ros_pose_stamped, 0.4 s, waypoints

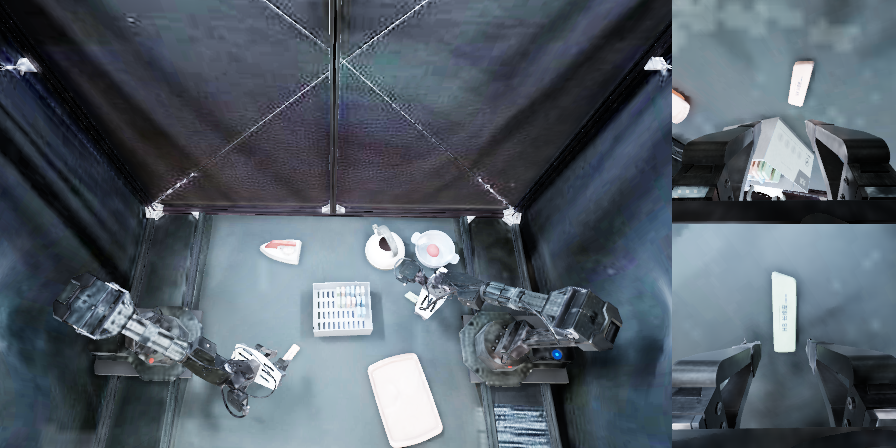R 129 -272 41, 7 9 -99, 82 -58 0, 36. L -46 134 85, 26 -45 -85, 51 82 -27, 38. Camera -211 -2 1252, 44 0 -90, 1 -100 1
right_pose: {position: {x: 0.1291, y: -0.2715, z: 0.0406}, orientation: {x: -0.886, y: -0.460, z: -0.051, w: 0.024}}
right_gripper: {position: 0.0360}
left_pose: {position: {x: -0.0462, y: 0.1344, z: 0.0852}, orientation: {x: 0.233, y: 0.934, z: -0.193, w: 0.189}}
left_gripper: {position: 0.0378}

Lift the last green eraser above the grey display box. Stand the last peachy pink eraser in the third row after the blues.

right_pose: {position: {x: 0.1302, y: -0.2704, z: 0.0382}, orientation: {x: -0.887, y: -0.460, z: -0.043, w: 0.023}}
right_gripper: {position: 0.0371}
left_pose: {position: {x: -0.0520, y: 0.1375, z: 0.0367}, orientation: {x: 0.293, y: 0.923, z: -0.110, w: 0.224}}
left_gripper: {position: 0.0389}
